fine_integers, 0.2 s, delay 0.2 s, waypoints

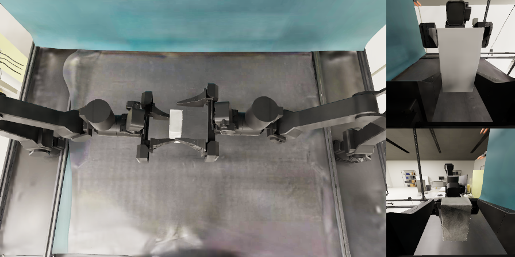R 20 41 234, 1 100 8, 100 -1 0, 86. L 22 65 166, 0 -99 -14, -100 0 -1, 50. Camera -170 -4 791, 29 2 -96, 2 -100 -2
2028,4052,23363,-11523,-11421,-12492,8600,2211,6483,16561,13058,-13140,11444,5034

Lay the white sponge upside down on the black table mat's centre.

1932,1450,24131,-12315,-12231,-12005,8600,2133,5892,14180,14970,-15103,9902,4274
